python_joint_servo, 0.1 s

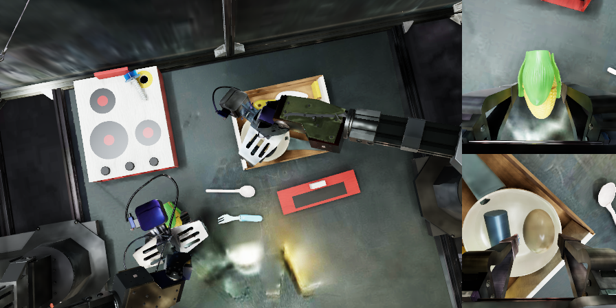R joints -27 29 -4 10 59 15, 192 -25 43, -11 15 -98, -66 73 18, 44. L joints -5 5 41 28 58 -130, 57 205 35, 41 13 -90, 28 -96 -1, 48. Camera 131 54 767, 7 -2 -100, -19 -98 0
right.servo_j([-0.476, 0.513, -0.064, 0.179, 1.033, 0.264])
right.gripper.move(0.044)
left.servo_j([-0.092, 0.080, 0.723, 0.483, 1.006, -2.264])
left.gripper.move(0.048)

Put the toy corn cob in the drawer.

right.servo_j([-0.473, 0.523, -0.068, 0.172, 1.054, 0.267])
right.gripper.move(0.052)
left.servo_j([-0.094, 0.067, 0.705, 0.480, 1.016, -2.248])
left.gripper.move(0.005)
